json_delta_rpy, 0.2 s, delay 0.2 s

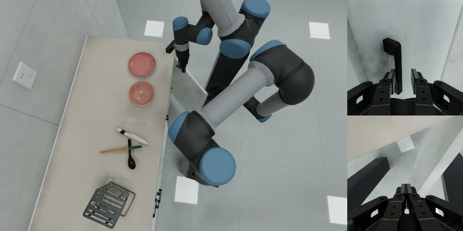R 246 -185 401, -20 28 -94, -21 -95 -24, 1. L 64 -151 221, 93 9 -36, 9 -100 -1, 24. Camera 134 373 1371, 8 -26 -96, -95 -30 0

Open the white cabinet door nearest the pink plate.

{"right": {"position": {"x": -1.2, "y": -2.1, "z": -17.0}, "grip": 0.00}, "left": {"position": {"x": -0.9, "y": -1.3, "z": 0.4}, "grip": 0.28}}
